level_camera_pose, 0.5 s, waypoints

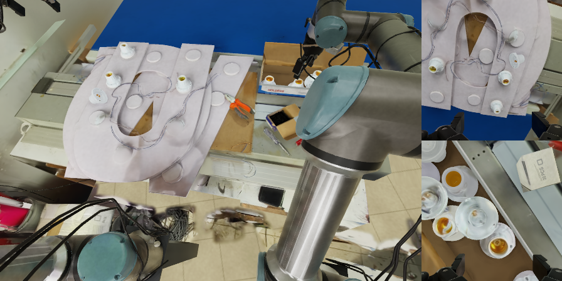R 328 649 640, 0 100 0, -72 0 -70, 88. L -451 268 527, -2 91 42, -100 0 -5, 88. Camera 752, -7 89 46, 100 8 0
R582662410500600500428500430088 L387567382498591542400500495088

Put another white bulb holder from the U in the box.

R540660421500600503422501438088
